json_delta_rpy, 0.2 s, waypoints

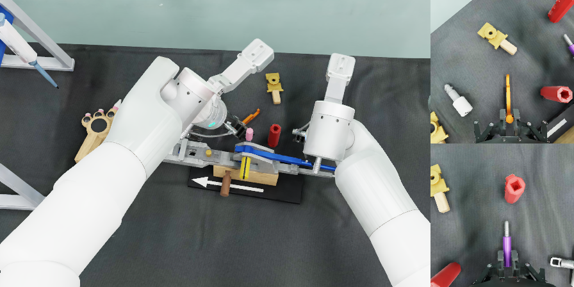R 627 -114 20, 41 -8 -91, -19 -98 0, 11. L 645 43 38, 36 -32 -88, -66 -75 1, 11. Camera 141 45 955, 45 4 -89, 8 -100 0

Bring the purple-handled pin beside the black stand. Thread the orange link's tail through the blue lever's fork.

{"right": {"position": {"x": -3.4, "y": -3.6, "z": 28.8}, "rotation": {"roll": 0.3, "pitch": -0.3, "yaw": 0.2}, "grip": 0.00}, "left": {"position": {"x": -0.9, "y": 13.5, "z": 36.1}, "rotation": {"roll": 0.4, "pitch": 0.0, "yaw": -4.0}, "grip": 0.00}}
